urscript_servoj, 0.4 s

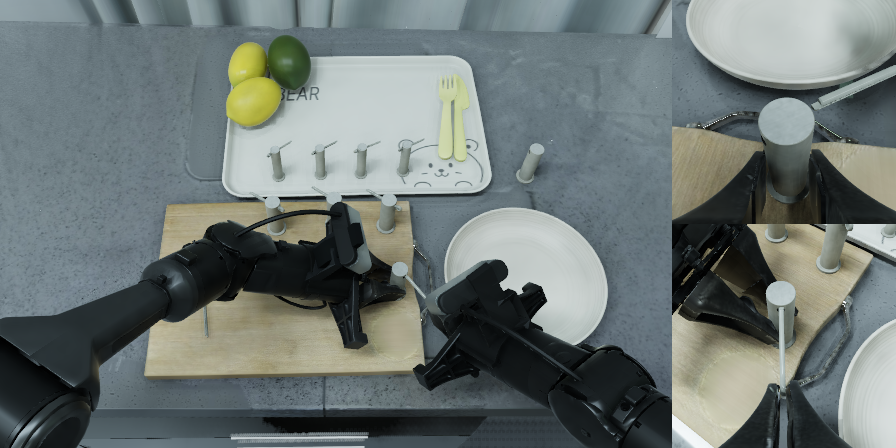R joints 39 68 -39 0 17 -1, 262 -93 80, 58 44 -69, 62 -78 2, 3. L joints -29 105 -62 -82 40 113, 317 -43 40, 16 -81 -56, -98 -18 -2, 19. Camera 5 11 705, 51 2 -86, 3 -100 -1
servoj([0.6746, 1.1938, -0.6728, 0.0047, 0.3002, -0.0253]) # right
rq_move(247) # right
servoj([-0.5113, 1.8262, -1.0878, -1.4390, 0.7001, 1.9769]) # left
rq_move(207) # left

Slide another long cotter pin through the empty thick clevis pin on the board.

servoj([0.6783, 1.2153, -0.6879, -0.0086, 0.3063, -0.0084]) # right
rq_move(255) # right
servoj([-0.5140, 1.8275, -1.0873, -1.4308, 0.6967, 1.9666]) # left
rq_move(255) # left
